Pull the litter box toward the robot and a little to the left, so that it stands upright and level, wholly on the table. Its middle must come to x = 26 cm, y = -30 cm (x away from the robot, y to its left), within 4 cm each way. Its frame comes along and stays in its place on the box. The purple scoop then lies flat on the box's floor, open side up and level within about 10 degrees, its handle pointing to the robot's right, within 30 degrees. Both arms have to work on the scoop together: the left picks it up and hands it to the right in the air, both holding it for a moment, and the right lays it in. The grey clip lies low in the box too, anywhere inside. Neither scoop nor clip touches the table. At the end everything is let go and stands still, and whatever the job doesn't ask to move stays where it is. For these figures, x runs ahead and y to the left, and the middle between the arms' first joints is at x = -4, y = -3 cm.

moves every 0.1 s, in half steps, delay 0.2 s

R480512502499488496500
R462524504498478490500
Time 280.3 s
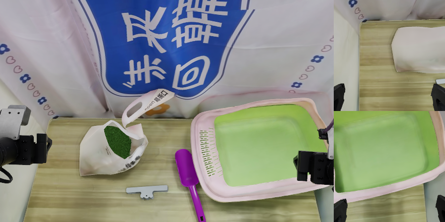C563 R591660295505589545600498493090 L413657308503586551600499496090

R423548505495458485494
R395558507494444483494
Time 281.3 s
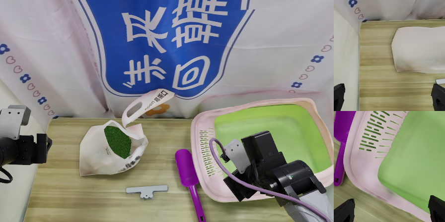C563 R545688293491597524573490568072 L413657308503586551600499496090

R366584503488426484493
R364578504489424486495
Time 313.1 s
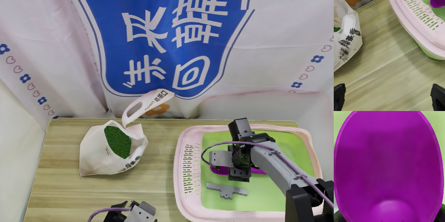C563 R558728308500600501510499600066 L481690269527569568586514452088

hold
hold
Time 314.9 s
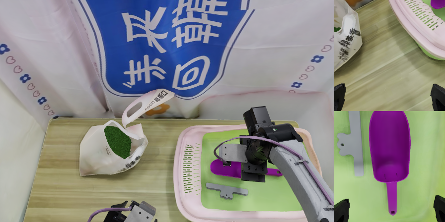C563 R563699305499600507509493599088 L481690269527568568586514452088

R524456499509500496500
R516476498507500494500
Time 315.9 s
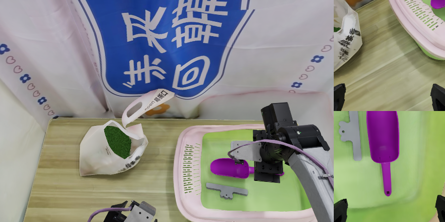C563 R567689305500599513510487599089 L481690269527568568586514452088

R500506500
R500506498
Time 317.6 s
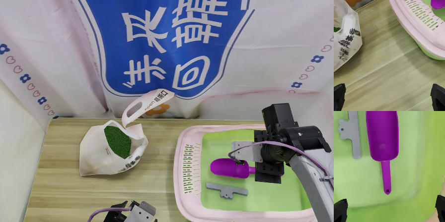C563 R567689305501599513510487599089 L481690269527568568586514452088

done
